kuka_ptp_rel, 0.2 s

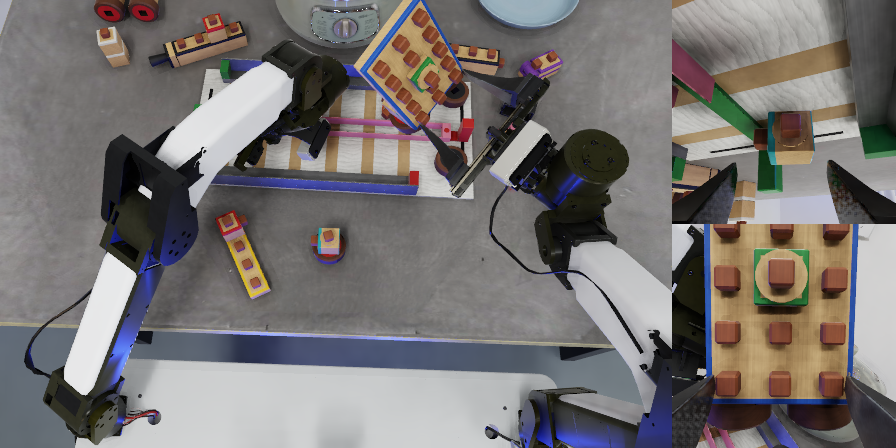R joints 5 78 35 46 -43 -21, 371 -148 237, 65 76 -1, 70 -59 39, 77. L joints -34 141 126 -84 -42 73, 435 150 57, 23 62 -75, -94 35 0, 52. Camera -2 -28 795, 35 2 -94, 3 -100 -1

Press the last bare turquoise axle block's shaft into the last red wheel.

R: GRIP(36.4)
L: PTP_REL {A1 -0.10, A2 -0.29, A3 -0.77, A4 0.55, A5 -0.20, A6 -0.18}
L: GRIP(52.7)
